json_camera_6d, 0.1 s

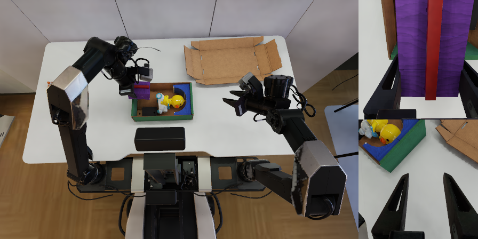R 181 -83 710, -61 -31 73, 72 -61 34, 41. L -175 -118 784, 20 31 93, 5 94 -33, 54. Camera 820, 0 -31 -95
{"right": {"position": [0.181, -0.083, 0.710], "rotation": [-0.343, -0.732, -0.589, 0.717, -0.609, 0.339], "gripper": 0.041}, "left": {"position": [-0.175, -0.118, 0.784], "rotation": [0.978, -0.115, -0.174, 0.053, 0.944, -0.326], "gripper": 0.054}}

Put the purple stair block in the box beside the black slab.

{"right": {"position": [0.181, -0.083, 0.710], "rotation": [-0.343, -0.732, -0.589, 0.717, -0.609, 0.339], "gripper": 0.040}, "left": {"position": [-0.169, -0.120, 0.782], "rotation": [0.977, -0.081, -0.195, 0.018, 0.951, -0.309], "gripper": 0.014}}
